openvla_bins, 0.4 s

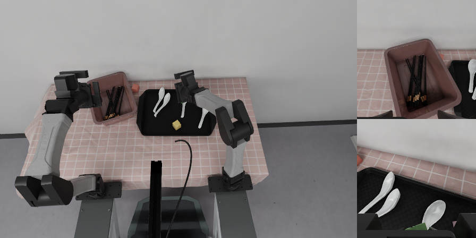R 21 -112 1081, -29 -23 93, 94 -27 23, 36. L -373 -77 872, -2 -35 94, 100 -4 1, 73. Camera 979, 0 -48 -88

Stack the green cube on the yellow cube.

114 199 100 124 120 110 81 128 128 128 128 128 128 254
